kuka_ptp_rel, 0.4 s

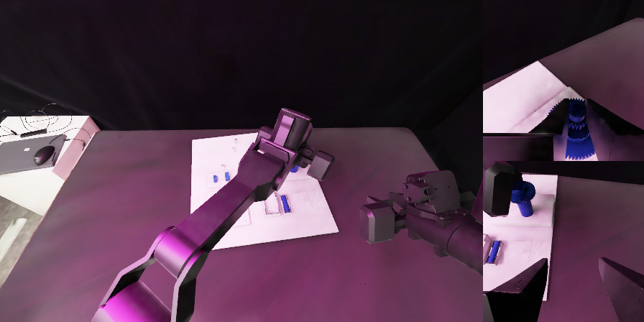R joints -9 73 51 -19 -14 -12, 370 -271 163, 76 11 -64, 16 -99 1, 44. L joints -36 139 120 -13 0 0, 547 -143 124, 68 -50 -53, -59 -81 0, 12. Camera 185 7 548, 60 1 -80, -1 -100 -3

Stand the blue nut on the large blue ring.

R: GRIP(44.5)
L: PTP_REL {A1 -0.04, A2 -0.06, A3 -0.55, A4 0.65, A5 -0.16, A6 -0.02}
L: GRIP(26.6)
